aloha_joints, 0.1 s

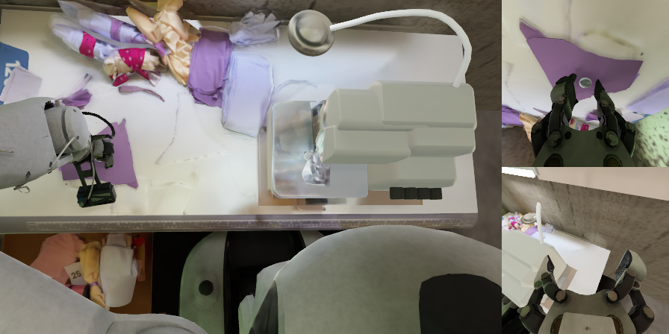R joints -96 -70 148 -119 -13 -48 73, 354 -441 337, 88 39 -27, 40 -92 -1, 121. L joints -21 -36 74 -91 138 -10 23, 310 442 22, 0 -1 -100, -12 99 -1, 30. Camera 159 190 859, 13 -12 -98, -6 -99 11
[-0.370, -0.633, 1.295, -1.583, 2.414, -0.181, 0.401, 0.25, -1.673, -1.214, 2.590, -2.069, -0.220, -0.831, 1.277, 1.00]

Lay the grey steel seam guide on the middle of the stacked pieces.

[-0.381, -0.628, 1.299, -1.587, 2.418, -0.181, 0.405, 0.25, -1.673, -1.214, 2.590, -2.069, -0.220, -0.831, 1.277, 1.00]
